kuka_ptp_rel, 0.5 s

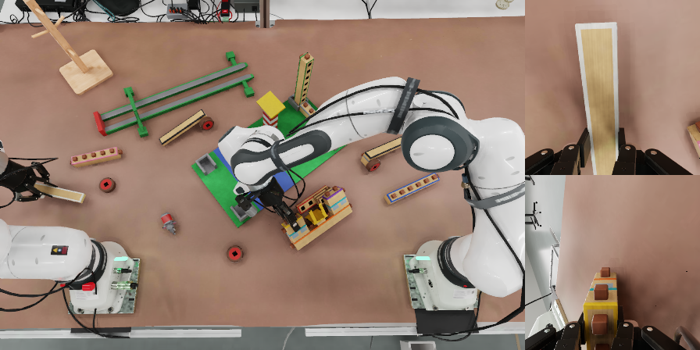R joints 34 52 39 -92 -6 88 -50, 112 -73 60, -57 -53 -63, 52 35 -78, 32. L joints -1 -2 46 -160 -9 145 -23, 239 732 47, -6 -26 -97, 97 -23 0, 31. Camera -87 15 1036, 35 1 -94, -1 -100 -1

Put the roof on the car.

R: PTP_REL {A1 -2.24, A2 -13.59, A3 2.55, A4 -16.42, A5 -0.91, A6 14.94, A7 2.63}
R: GRIP(0.4)
L: GRIP(0.0)
